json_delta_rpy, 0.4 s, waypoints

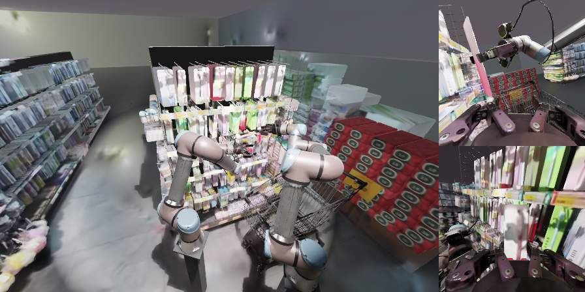R 707 19 1252, 35 89 -28, 94 -33 12, 55. L 606 29 1128, 41 -91 -10, -90 -38 -22, 80. Camera -466 0 1823, 81 23 -54, 27 -96 0

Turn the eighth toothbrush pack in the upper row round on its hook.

{"right": {"position": {"x": 82.2, "y": 80.0, "z": 27.8}, "rotation": {"roll": 6.1, "pitch": 4.6, "yaw": -35.2}, "grip": 0.17}, "left": {"position": {"x": 0.1, "y": -0.1, "z": 0.0}, "rotation": {"roll": 0.0, "pitch": 0.1, "yaw": 0.0}}}
